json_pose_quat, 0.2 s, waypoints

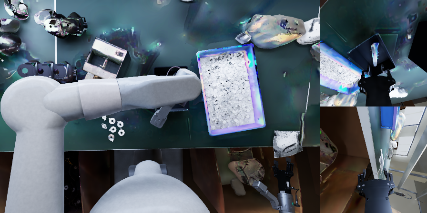R 42 -606 23, 87 -20 -45, 44 -10 89, 69. L 369 -88 114, 9 -3 -100, 43 90 1, 45. Camera 301 6 877, -1 -6 -100, 1 -100 6
{"right": {"position": [0.042, -0.606, 0.023], "rotation": [0.409, 0.666, 0.530, 0.329], "gripper": 0.069}, "left": {"position": [0.369, -0.088, 0.114], "rotation": [0.046, 0.222, 0.974, -0.007], "gripper": 0.045}}

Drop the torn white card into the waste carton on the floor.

{"right": {"position": [0.039, -0.608, 0.022], "rotation": [0.443, 0.650, 0.509, 0.348], "gripper": 0.071}, "left": {"gripper": 0.046}}
